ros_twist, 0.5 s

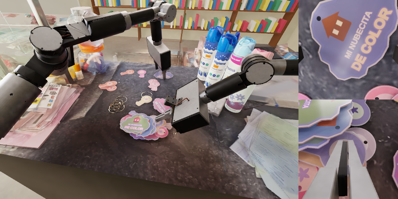R 459 30 31, 6 71 -70, 100 -7 1, 0. L 776 58 21, 22 -10 -97, -85 -52 -13, 82. Base. Head 9 41. Camera 140 13 394, 74 12 -66, 16 -99 0

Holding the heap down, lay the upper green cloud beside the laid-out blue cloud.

right_twist: {linear: {x: 0.000, y: 0.000, z: 0.000}, angular: {x: 0.00, y: 0.00, z: 0.00}}
right_gripper: {position: 0.000}
left_twist: {linear: {x: -0.073, y: 0.014, z: 0.052}, angular: {x: -0.01, y: 0.06, z: -0.06}}
left_gripper: {position: 0.082}
cmd_vel: {linear: {x: 0.000, y: 0.000}, angular: {z: -0.003}}
head: {pan: 0.00, tilt: 0.00}
